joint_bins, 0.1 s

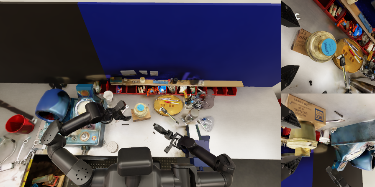R joints -11 -72 56 -108 49 -11 -28, 365 -141 198, 56 81 -17, 10 14 99, 60. L joints -76 58 -75 -121 88 57 9, 448 80 282, 34 -49 -80, -83 -56 0, 82. Camera 61 -39 1402, 45 2 -89, 2 -100 -1

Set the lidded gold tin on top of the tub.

128 128 128 128 128 128 128 149 129 131 128 126 128 127 127 203
